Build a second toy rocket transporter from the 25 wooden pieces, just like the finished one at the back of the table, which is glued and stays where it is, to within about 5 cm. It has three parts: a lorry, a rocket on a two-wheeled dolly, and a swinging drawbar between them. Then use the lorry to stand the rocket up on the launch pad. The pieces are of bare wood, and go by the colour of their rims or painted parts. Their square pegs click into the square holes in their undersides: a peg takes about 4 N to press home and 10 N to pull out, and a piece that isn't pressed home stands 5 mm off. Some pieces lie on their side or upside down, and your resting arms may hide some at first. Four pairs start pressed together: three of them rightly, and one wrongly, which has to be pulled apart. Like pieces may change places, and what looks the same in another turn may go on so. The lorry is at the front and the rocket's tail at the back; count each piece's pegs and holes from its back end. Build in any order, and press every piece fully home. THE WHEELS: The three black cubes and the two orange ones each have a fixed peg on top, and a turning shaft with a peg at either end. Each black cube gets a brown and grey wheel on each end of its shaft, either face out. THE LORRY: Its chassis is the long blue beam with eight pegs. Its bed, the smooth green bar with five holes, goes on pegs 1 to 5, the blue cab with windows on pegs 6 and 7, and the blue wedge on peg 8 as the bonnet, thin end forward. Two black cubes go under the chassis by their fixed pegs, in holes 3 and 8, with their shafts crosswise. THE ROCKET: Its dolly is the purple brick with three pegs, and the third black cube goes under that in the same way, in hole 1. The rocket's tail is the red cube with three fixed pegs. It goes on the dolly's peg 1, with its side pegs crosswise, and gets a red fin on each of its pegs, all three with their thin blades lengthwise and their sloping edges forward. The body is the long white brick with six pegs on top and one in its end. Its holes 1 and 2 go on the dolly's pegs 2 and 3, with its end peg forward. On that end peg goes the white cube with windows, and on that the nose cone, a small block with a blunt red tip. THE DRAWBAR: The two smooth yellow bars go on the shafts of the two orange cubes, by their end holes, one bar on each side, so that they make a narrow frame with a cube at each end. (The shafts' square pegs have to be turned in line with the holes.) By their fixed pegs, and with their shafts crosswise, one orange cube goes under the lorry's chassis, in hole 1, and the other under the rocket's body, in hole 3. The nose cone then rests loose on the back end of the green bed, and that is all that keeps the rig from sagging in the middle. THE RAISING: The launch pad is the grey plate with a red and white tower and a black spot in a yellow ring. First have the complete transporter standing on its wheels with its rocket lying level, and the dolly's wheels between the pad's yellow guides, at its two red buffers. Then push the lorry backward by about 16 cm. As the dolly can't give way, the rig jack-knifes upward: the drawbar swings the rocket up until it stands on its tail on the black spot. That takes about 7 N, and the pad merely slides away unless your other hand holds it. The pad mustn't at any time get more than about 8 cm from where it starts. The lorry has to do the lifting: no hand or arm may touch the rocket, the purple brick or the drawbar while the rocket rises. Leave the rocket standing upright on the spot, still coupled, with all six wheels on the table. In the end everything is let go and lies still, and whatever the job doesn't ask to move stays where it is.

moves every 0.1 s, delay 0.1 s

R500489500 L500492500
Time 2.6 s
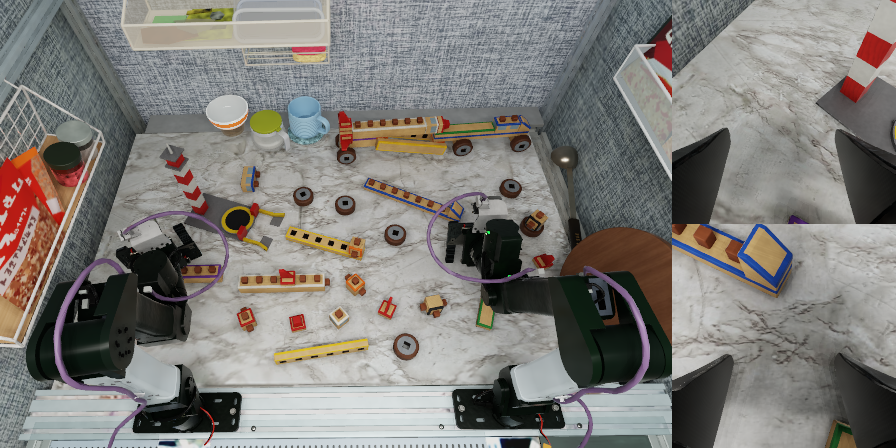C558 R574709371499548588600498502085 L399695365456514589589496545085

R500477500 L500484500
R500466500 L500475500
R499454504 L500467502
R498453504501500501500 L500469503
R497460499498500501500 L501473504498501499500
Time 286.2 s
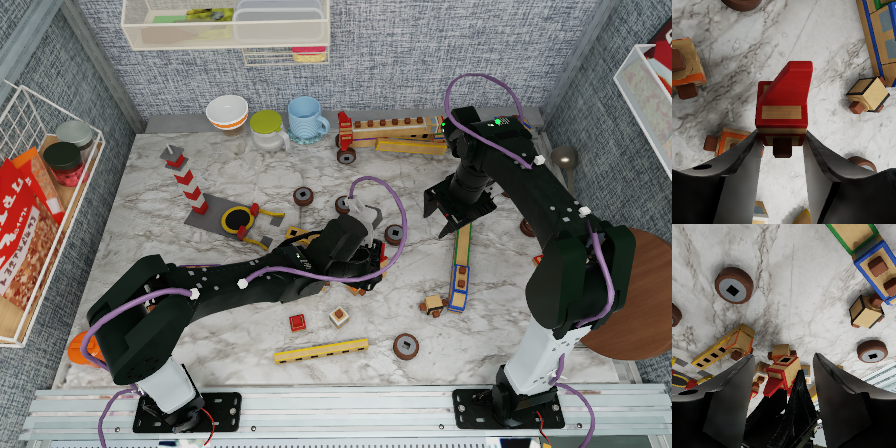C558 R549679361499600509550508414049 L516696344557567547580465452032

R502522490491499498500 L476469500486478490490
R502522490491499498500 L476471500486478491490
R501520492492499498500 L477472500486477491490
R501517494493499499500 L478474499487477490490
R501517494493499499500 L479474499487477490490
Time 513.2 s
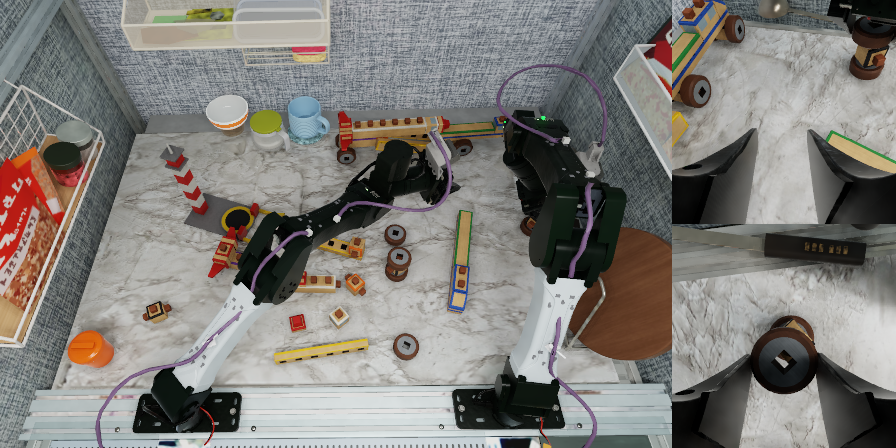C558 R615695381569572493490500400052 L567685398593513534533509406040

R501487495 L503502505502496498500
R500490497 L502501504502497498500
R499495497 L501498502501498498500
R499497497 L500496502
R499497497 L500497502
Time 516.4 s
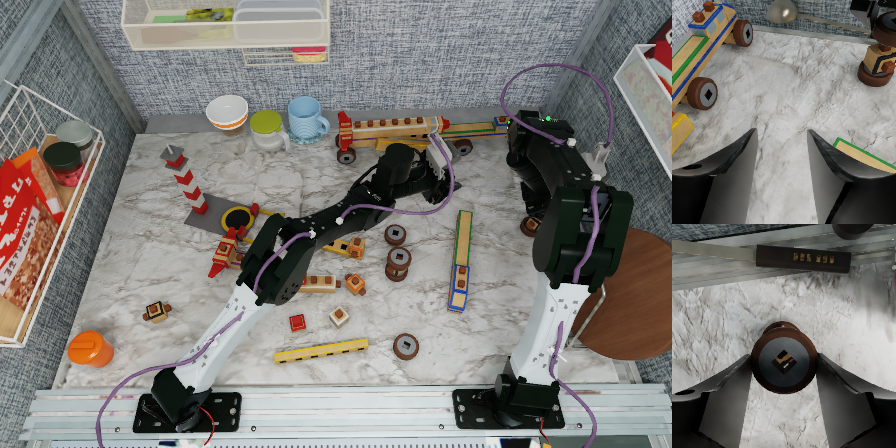C558 R616692379571570493489501401052 L568685399592510538537510407040

R502506503
R502505503
R502505502
R502505502
R502505502
R502505502
R502505502
R502505502
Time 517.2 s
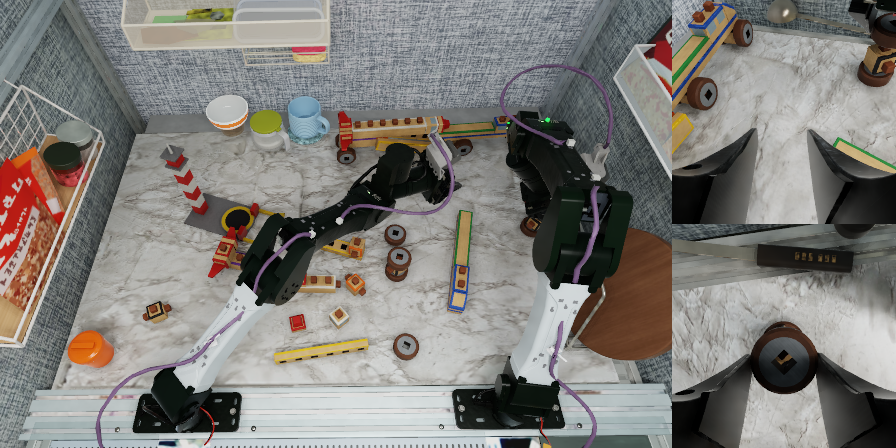C558 R616693380571570494489502401052 L568685399592510538537510407040

R502505501
R501505500
R500503500
R500502500
R499502500
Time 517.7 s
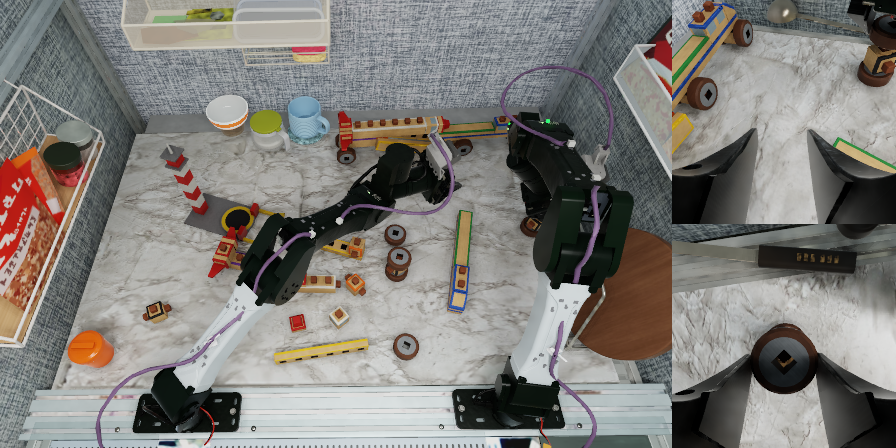C558 R617693380571570494489503401052 L568685399592510538537510407040

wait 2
R499502500
hold
R500502500
hold
R499502500
hold
R499507500498499500490
R499511499497499501490
R499513499496499501490
R499514499496499501490
R498517498495499502490
R496521498495499503490
R495525497495500504490
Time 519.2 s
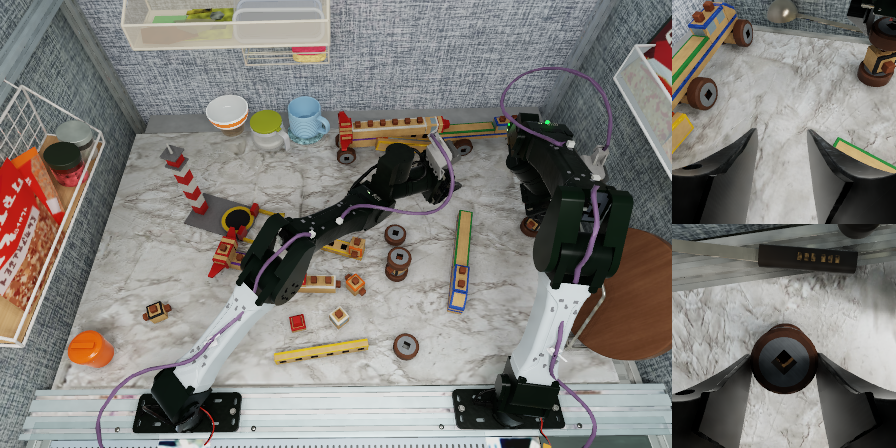C558 R617694380571570494490502401052 L568685399592510538537510407040

R494527497494500505490
R493530497494500506490
R491533497494500507490
R490537496493500508490
R488541495493500510490
R487545495492500511490
R485549494492500512490
R485548493491499512490
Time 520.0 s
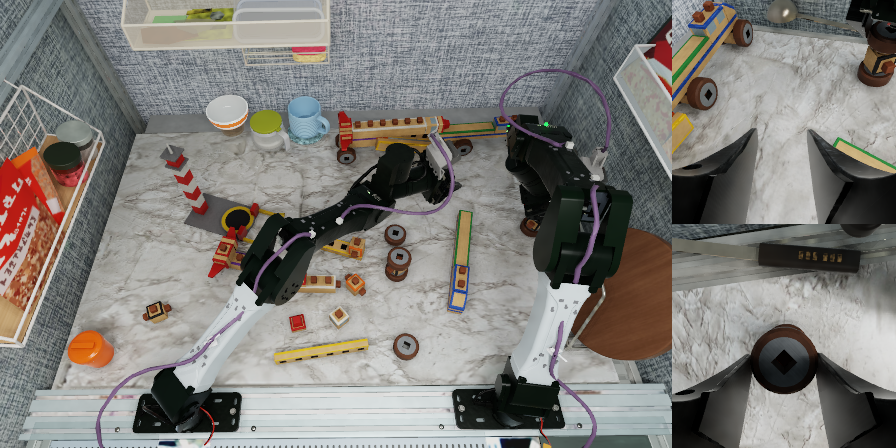C558 R617696380571571494489502401052 L568685399592510538537510407040

R485538493492499511490
R485538492492499511490
R485538492492499511490
R488530493493500509490
R491523495494500507490
R493515496496500505490
R496508498497500502490
R499501500499500500490
R502493502500500498490
R502494502
R501494502
R501494502
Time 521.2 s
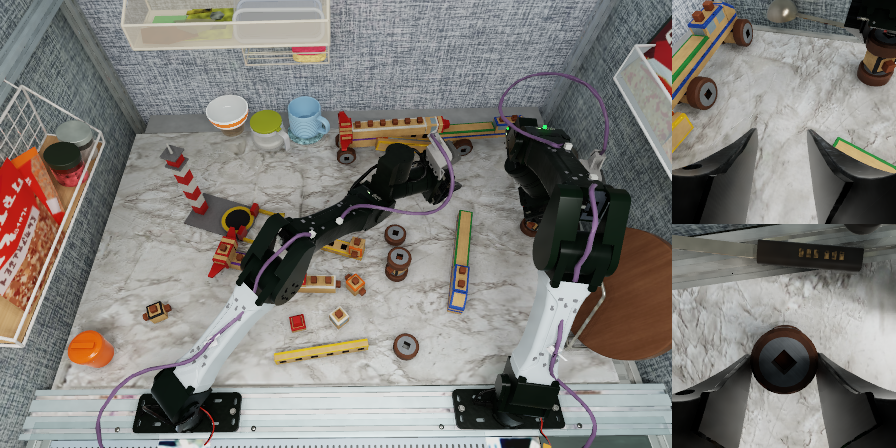C558 R617697380571570494490502401052 L568686399592510538537509407040

R501495502
R501495502
R500495502
R500495502
R500495502
R500495502
R500495502
R500495502
R500496502
hold
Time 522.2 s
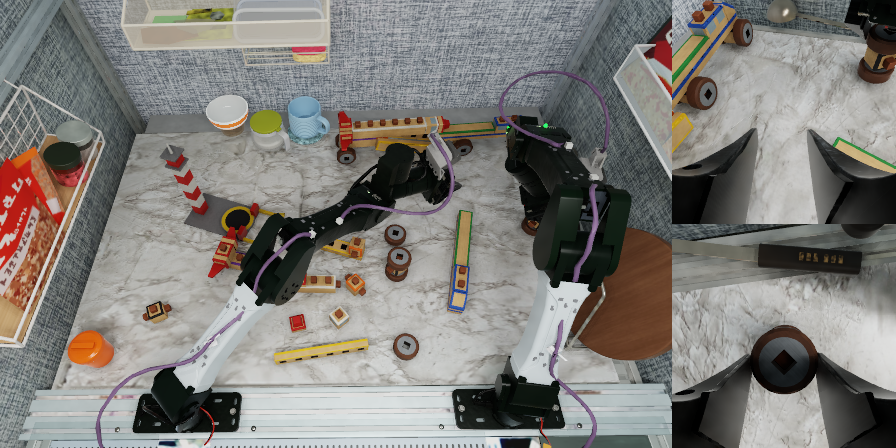C558 R617696380571570494490502401052 L568686399592510538537509407040

hold
hold
hold
hold
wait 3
R501501501500500500519
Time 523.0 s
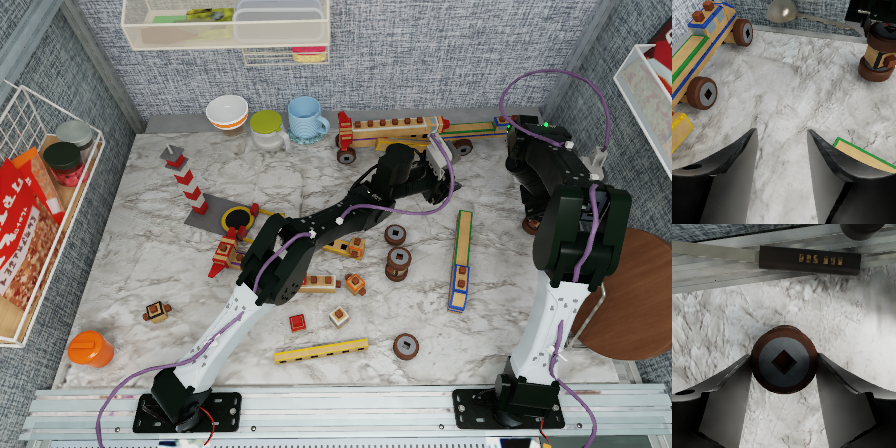C558 R618696380571570494490502401052 L568686399592510538537509407040

R500501501500500500519
R500501501500500500518
R499502500
R500503499
R499503499
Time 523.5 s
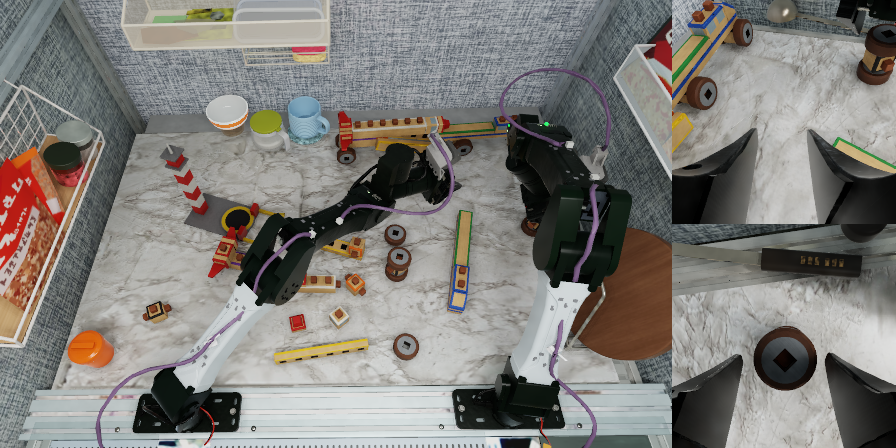C558 R618695381572569494490502401070 L568686399592510538537509407040

R499503499
R496494499 L492500491499499501534
R493484499 L484501481498498501534
R491479499 L476497471497497501526
R490479499 L475469468501497497500
R489485497 L480443474505496492500
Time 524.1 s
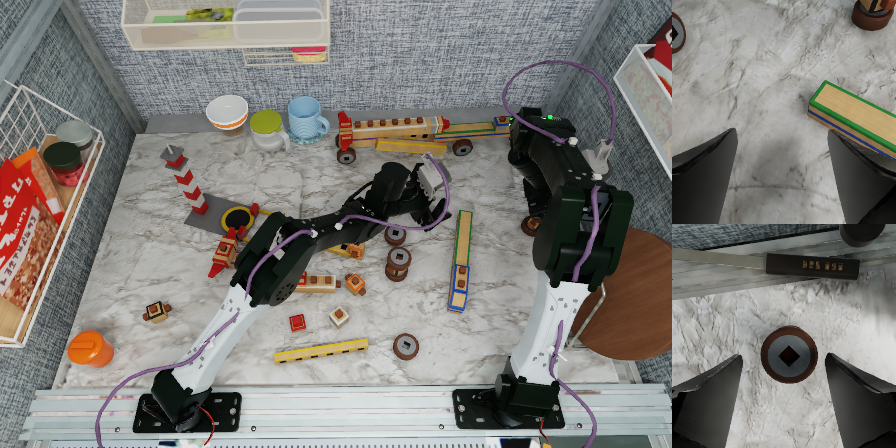C558 R617689382572569495489504401070 L559703389589526537537503407073

R490487496 L481433476507496489500
R492488496 L480439476507495490500
R493489496 L478456476504495492500
R494498496 L477467474502495495500
R494506497 L476471473501495495500
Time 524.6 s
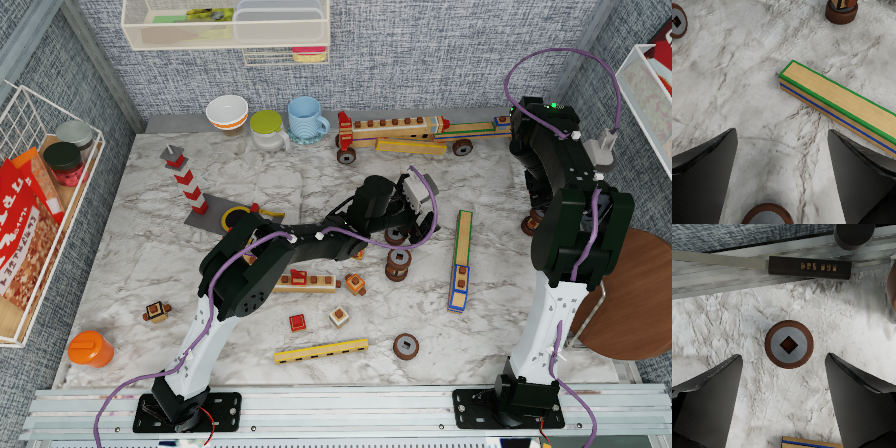C558 R616684381572569494489504401070 L551693378589523540540503408073

R494512498 L476471474501495495500
R494512498 L476468474502495495500
R494512498 L476465474502495494500
R494512498 L477468475502495495500
R494511498 L477471474502495495500
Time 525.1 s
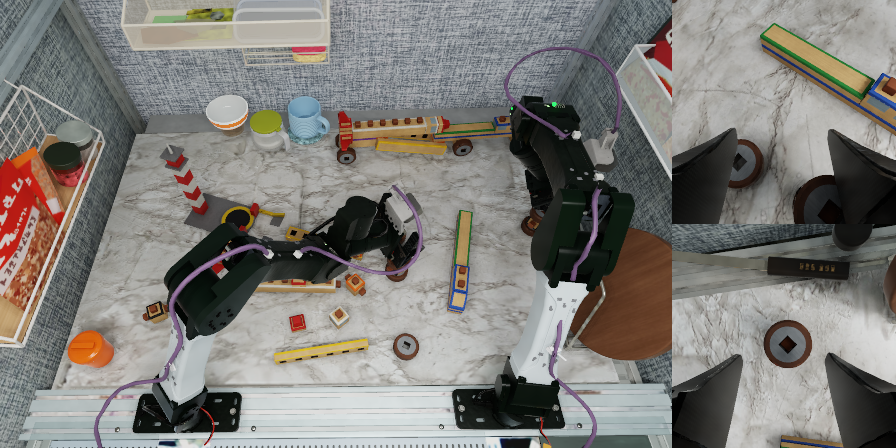C558 R616684381572569494489503401070 L540692365586527542544501410073

R494511498 L480473477502495495500
R495509498 L481477479501495495500
R496507499 L489478489501496495500
R496507499 L491479493502496495500
R496507499 L492481495502496495500
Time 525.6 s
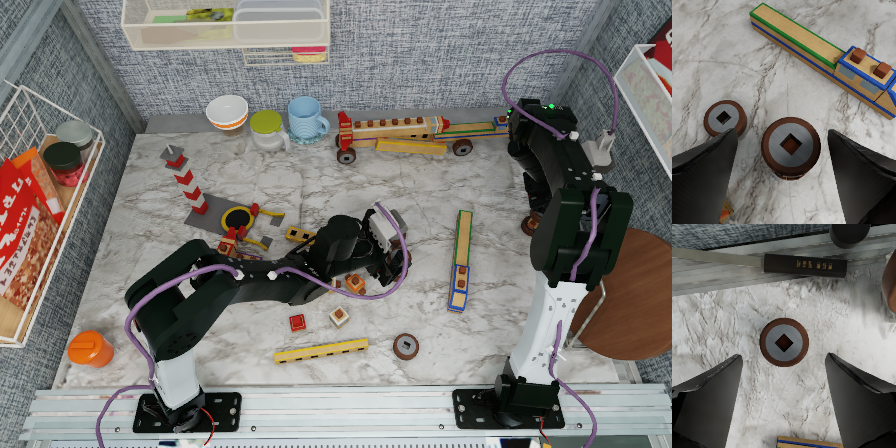C558 R616685380572569493489502401070 L532689355585528545547500412073

R496506500 L491484492501496496500
R496506499 L493483492501497496500
R496506500 L496480496502498495500
R497506500 L499484500502498495500
R497506500 L501489503502498496500
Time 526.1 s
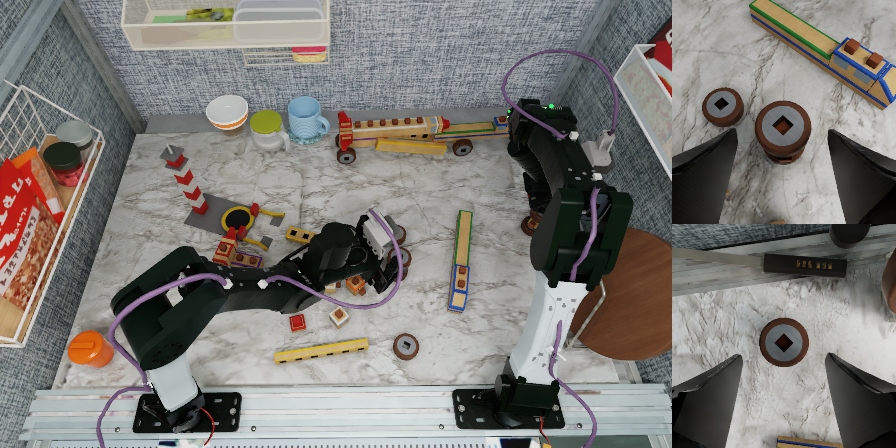C558 R615685380572569493489502401070 L529689351584529546548500412073

R497506500 L504492504502498496500
R497506500 L505495504502498496500
R497506500 L505496504501498496500
R497506500 L504498504501499497500
R497506500 L503500504
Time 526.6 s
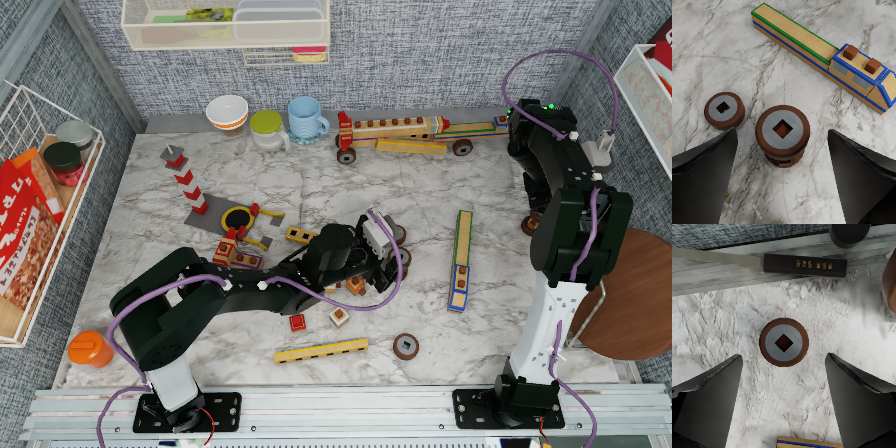C558 R615685380572569493489502401070 L530688351584527547549500413073

R497506499 L502499503
R497505500 L502499503
R497503500 L502498503
R498502501 L502498503
R498502501 L502499503
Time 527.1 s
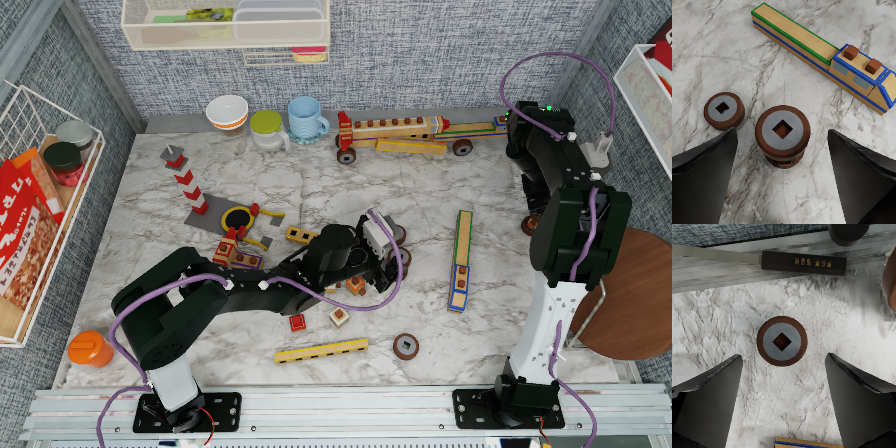C558 R615686380572569493490501401070 L530688351584526547549500413073

R499502501 L502499503
R499502500 L502499503
L502499503
L502499503
L502499503
L501499502
L501498502
L501497502
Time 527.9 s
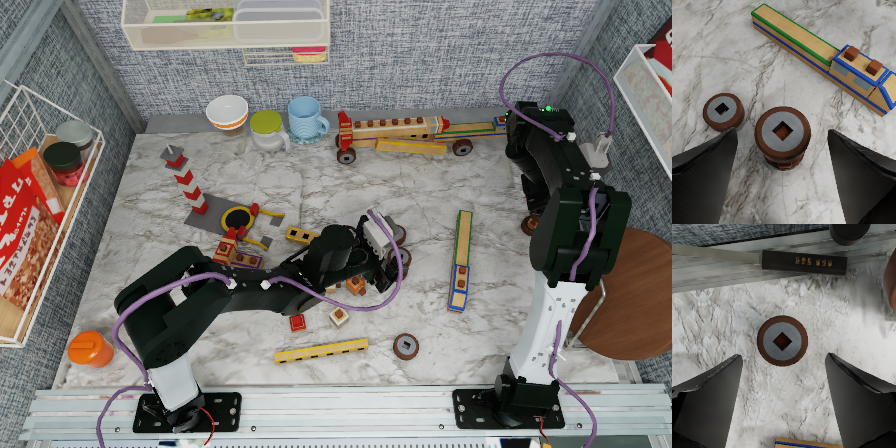C558 R615686380572569493490501401070 L530689351584526547549500413073

L500497502
L500498502
L500498502
L504505504
L507511505
L507512505
L508509506500501499500
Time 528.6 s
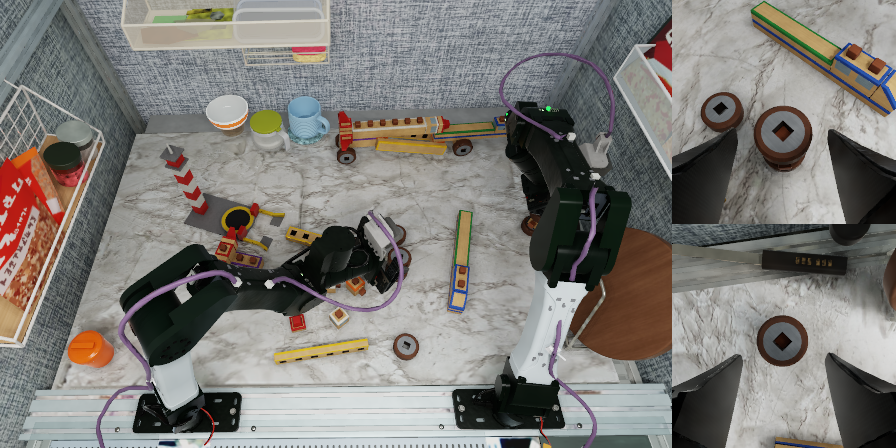C558 R615686380572569493489501401070 L531692352584527547549500413073

L509500506501501497500
L511496506502501496500
L511495507502501496500
L511494508503501496500
L512492508503501496500
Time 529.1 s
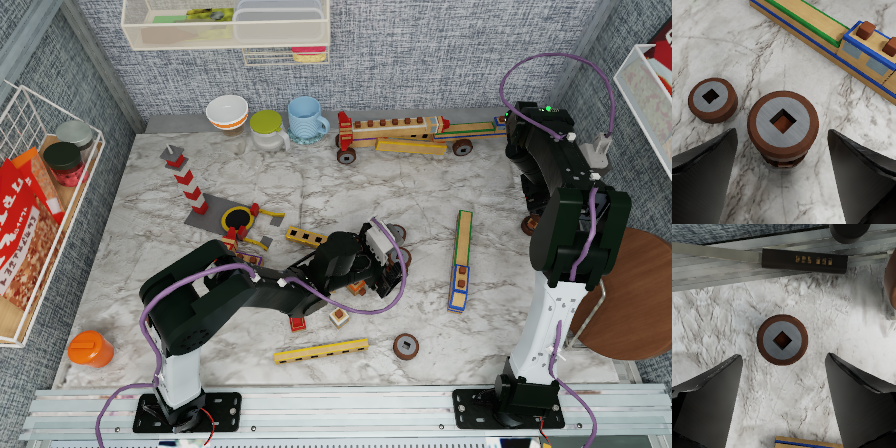C558 R615686380572570493489501401070 L531699352583529547549499413073

L513491508503501496500
L511489507503501496500
L510487506503501496500
L509486505502501497500
L508486505502501497500
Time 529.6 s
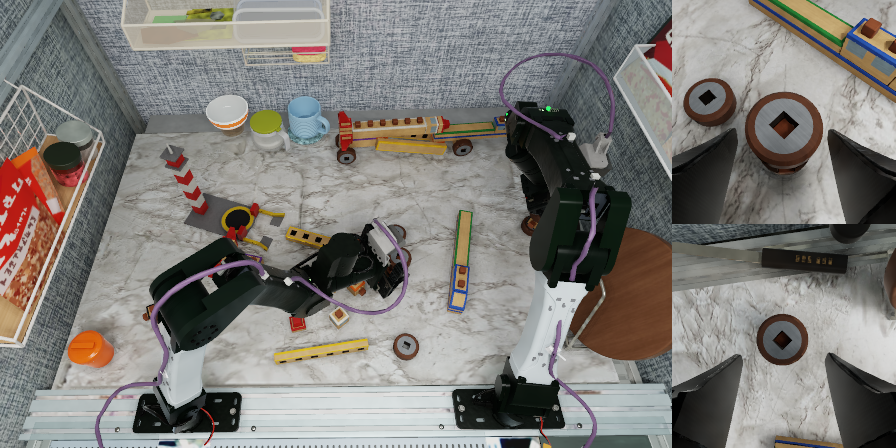C558 R615687380572570493489501401070 L532700353584528547549499413073

L508486505502501497500
L507488504502501497500
L507488504502501497500
L507488504502501497500
L507488504502501497500
L507488504502501497500
L507489504
L506491503
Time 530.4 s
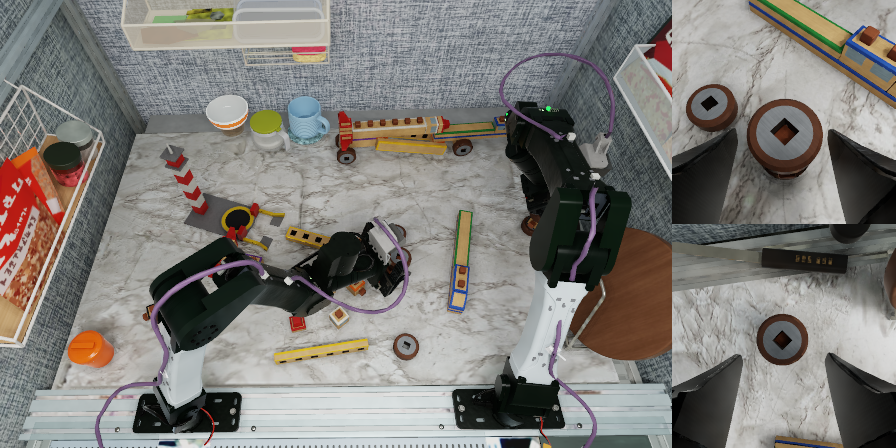C558 R615687380572570493489501401070 L533699354584527547549500413073

L506491503
L505492503
L505492503
L505492503
L505492503
L505492503
L505493502
L503496501
hold
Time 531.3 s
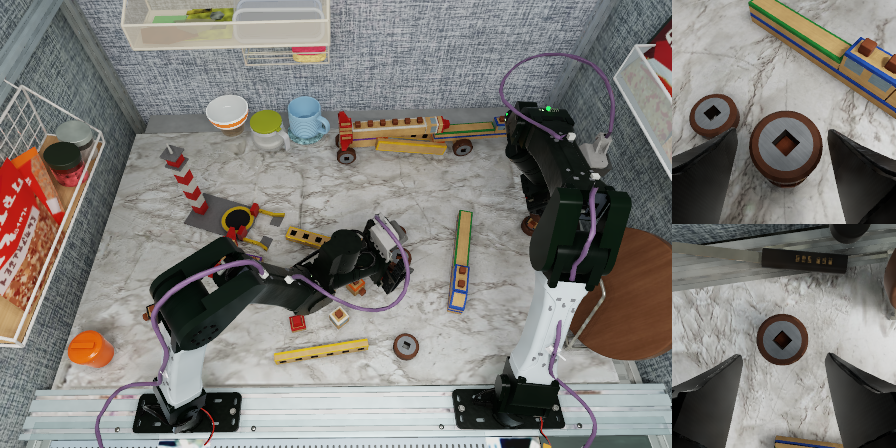C558 R615687380572570493489501401070 L534697355584525548549500413073

hold
hold
L500500499500500500460
L500500499500500500460
L500500500500500500460
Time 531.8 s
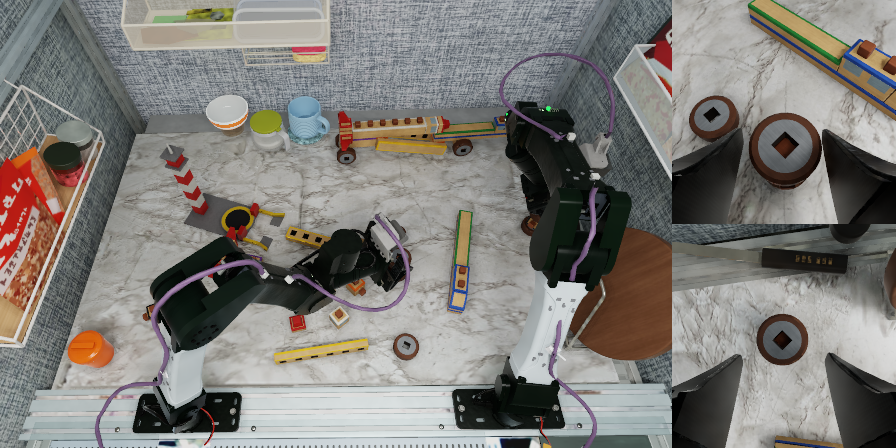C558 R615687380571570493489501401070 L534697355585524547549500413057

L500501500500500501460
L500500500500500501460
L500500500500500501460
L499487500499499501490
L499474500
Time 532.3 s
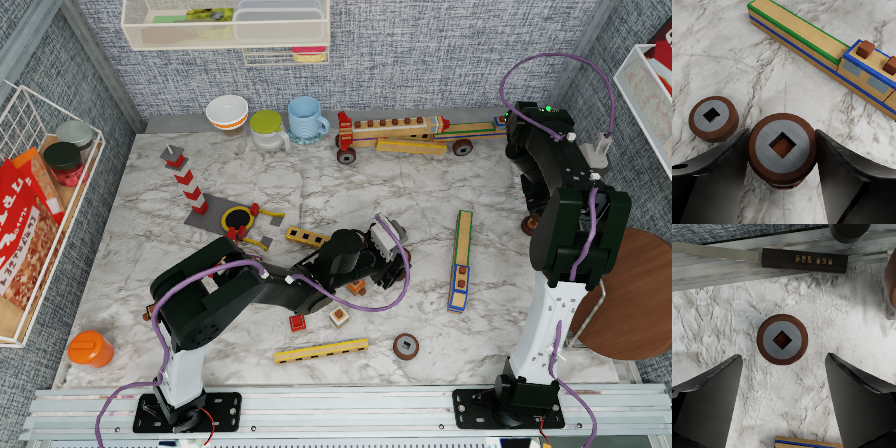C558 R615687380571570493489501401070 L535697355585524547549500413051

L498474499491498501490
L497473499485496501490
L496479498479494501490
L495489496475494502490
L491499495472492504490
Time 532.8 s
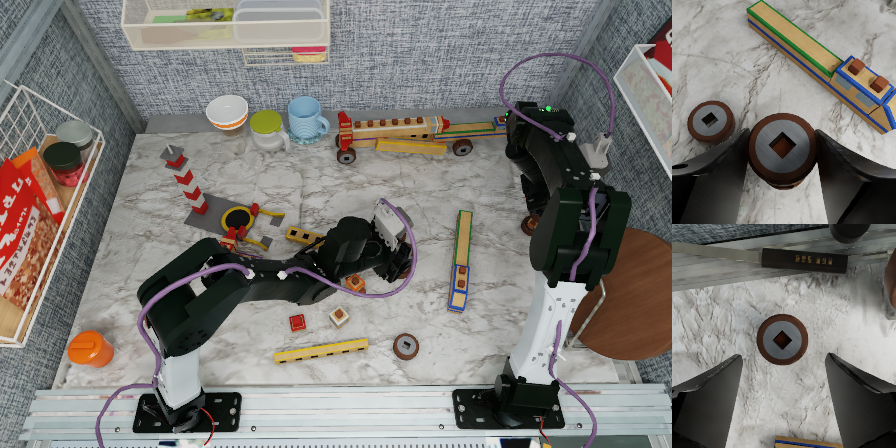C558 R615687380571570493489501401070 L536692355583531546551490415051

L489503495470491505490
L488502496470490504490
L489500496471489504490
L488502495471488504490
L488504494470488505490
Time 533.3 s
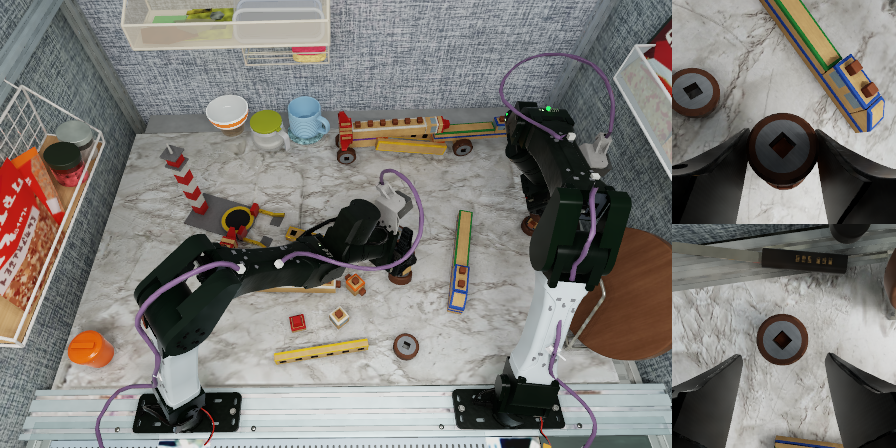C558 R615687380571570493489501401070 L535692355577549542561464429051

L487507494470487506490
L487511494470486507490
L486516493469486508490
L485519491469485509490
L485519491469485509490
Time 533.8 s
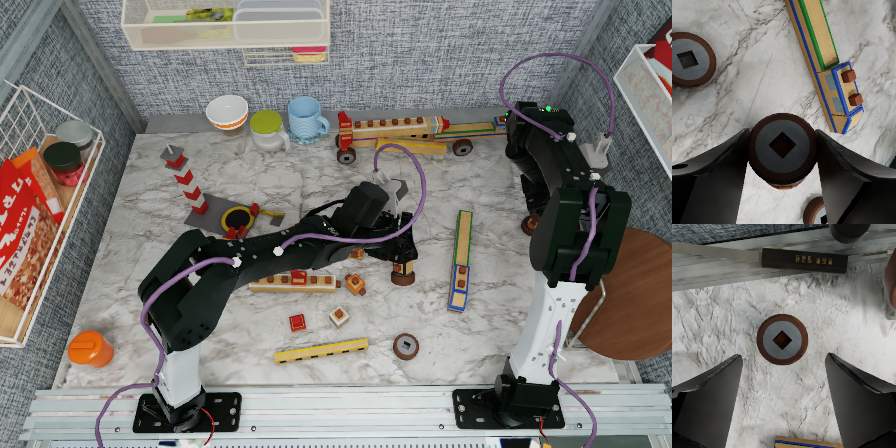C558 R615687380571570493489501401070 L535692355570561537570450450051

L485516491470484509490
L485514491471483509490
L485513491471483509490
L484513490471482510490
L484513490471482510490
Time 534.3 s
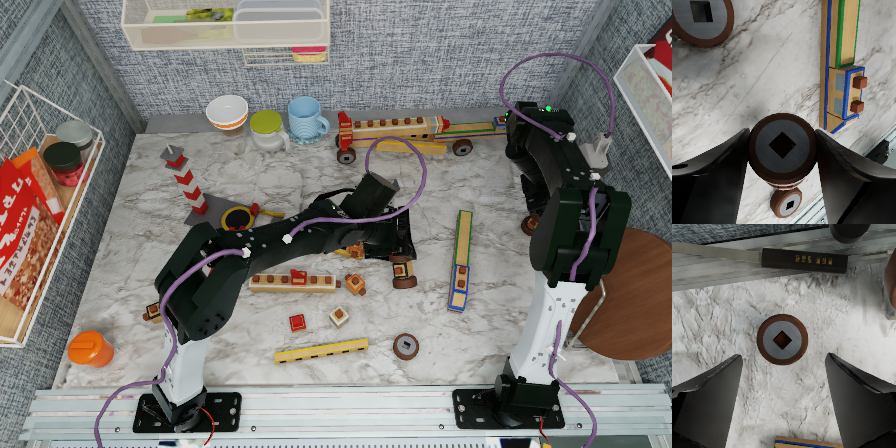C558 R615687380571570493489501401070 L534695354560575528580443479051

L483513490472481511490
L482512489472481511490
L482512488472480512490
L482511488472480512490
L481511487473479513490
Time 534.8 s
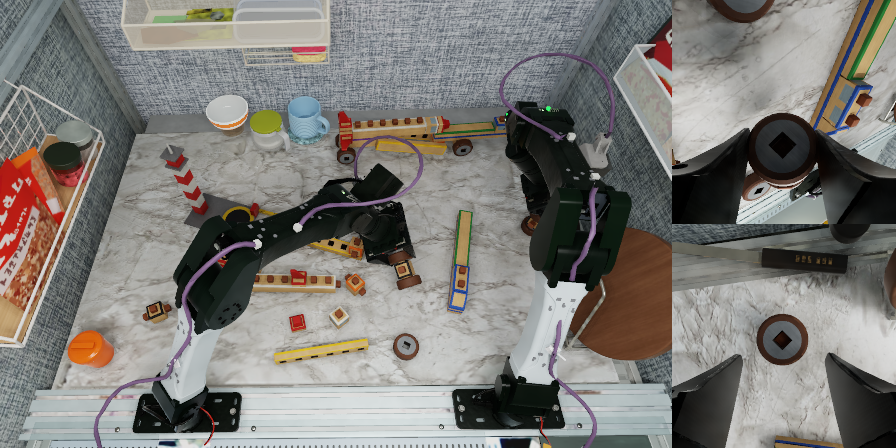C558 R615687380571570493489501401070 L533698354548586517585449515051

L481511487473479513490
L480511486473478514490
L480510486474478514490
L480509486474478515490
L479509485475479515490
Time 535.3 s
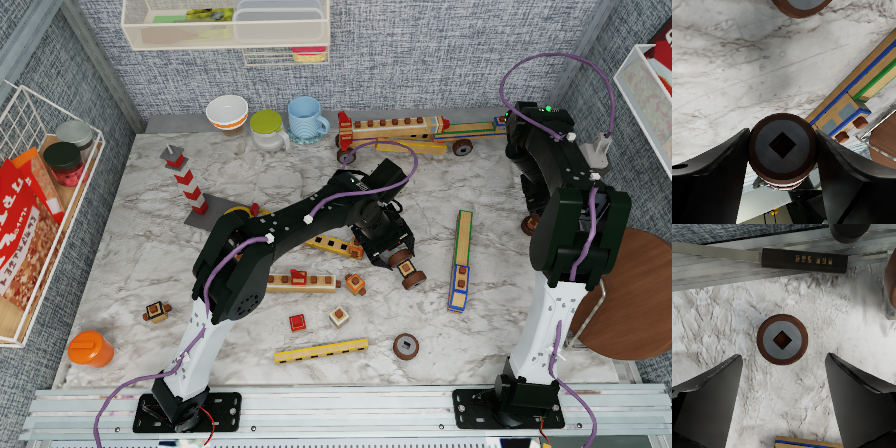C558 R615687380571570493489501401070 L532700353539592507582462542051

L480508485476480515490
L479508484478481515490
L479511485480483514490
L479512485482486513490
L480511486485489511490
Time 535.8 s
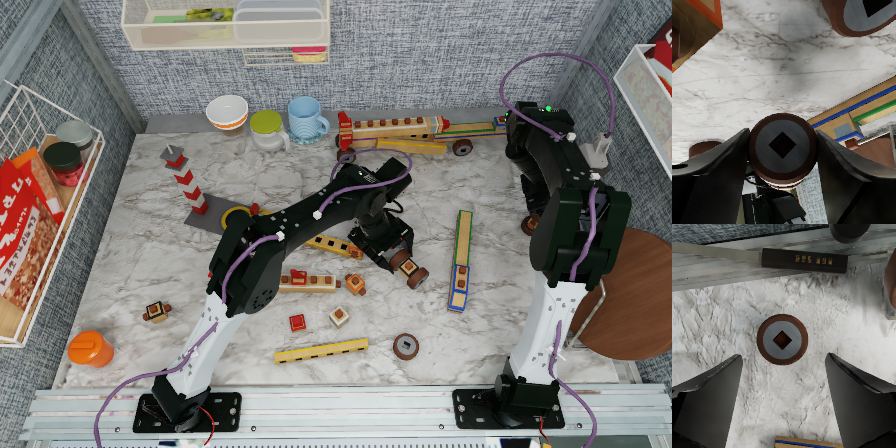C558 R615687380571570493489501401070 L531702352529596497574480564051

L482511488488493509490
L484510489490495508490
L485510490492497506490
L485511490492498506490
L485511490493498506490
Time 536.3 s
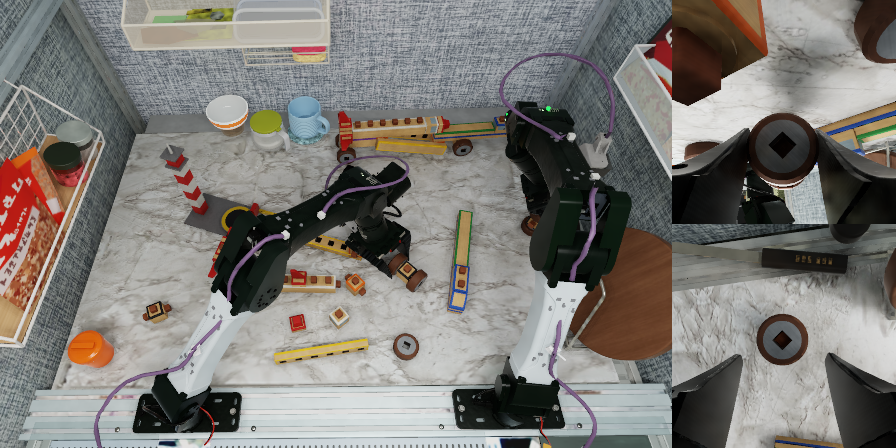C558 R615687380571570493489501401070 L530706351525596493570487570051

L485510490493499506490
L485510490493499506490
L485510490493499506490
L485509490493499506490
L485507490494499505490
L486507490494499505490
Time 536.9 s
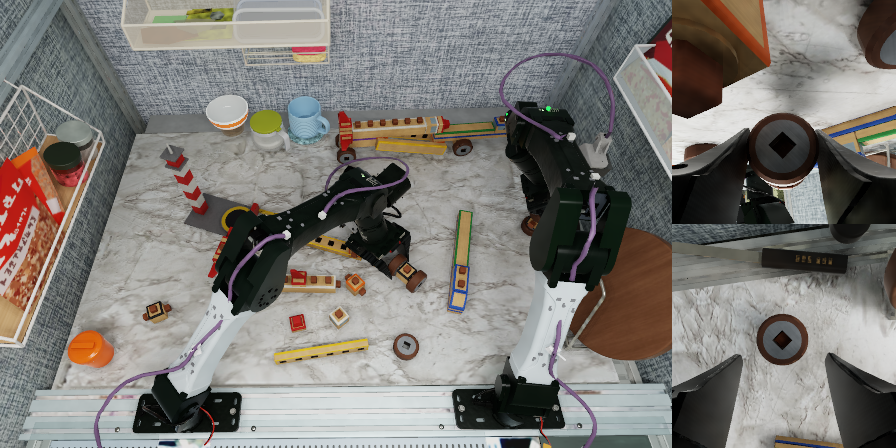C558 R615687380571570493489501401070 L529706351525596492570487570051

L486507490494499505490
L487505490494499505490
L487505491494499505490
L488504491495499505490
L488504491495499505490
L488504491495499505490
L488504491495499505490
L488504490495499505490
L488504491495499504490
L490504492496500504490
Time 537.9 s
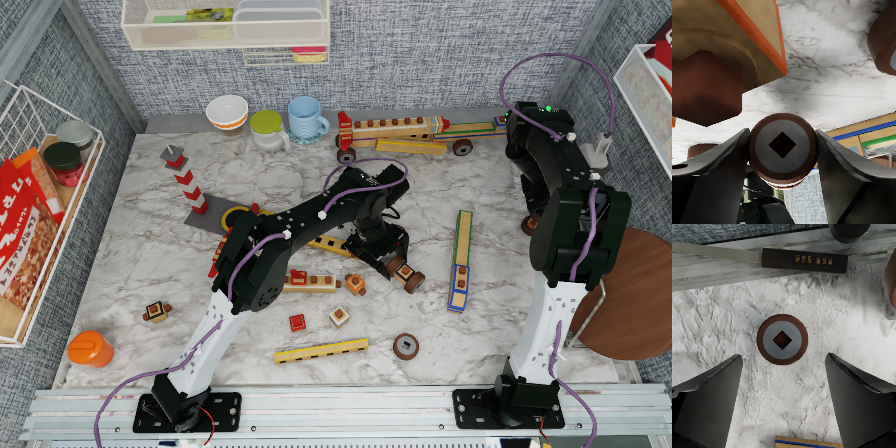C558 R615687380571570493489501401070 L528708350523597490570491571051

L492502494497500503490
L493500495497500502490
L494500496497500502490
L494500496
L495500496
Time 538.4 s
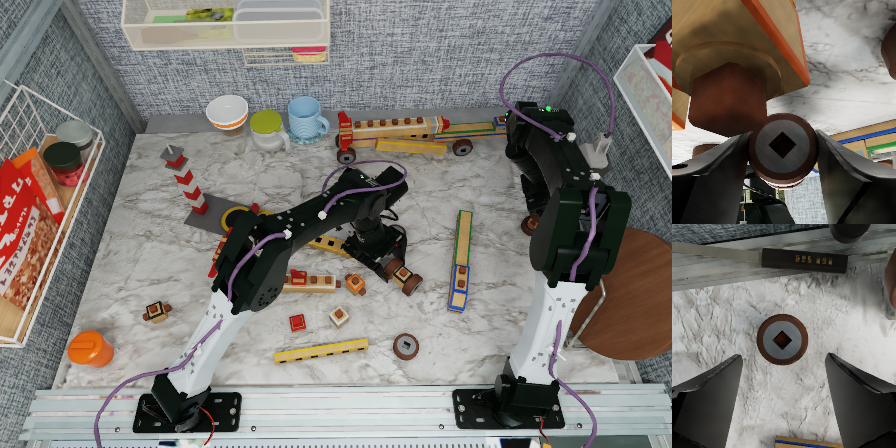C558 R615687380571570493489501401070 L527708350522597489570492571051

L495500497
L496500497
L496500497
L496500497
L496500497
L496500497
L496500497
L496500497
L497500497
L498500498
hold
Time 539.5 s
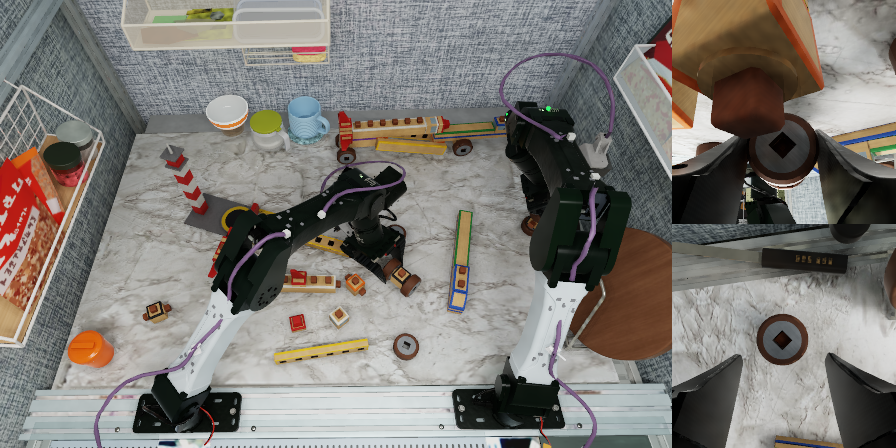C558 R615687380571570493489501401070 L526708349521597487570494571051

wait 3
L500504501501500500490
L500506501
L499507501
L499510501501499500490
L499512502
L500511502
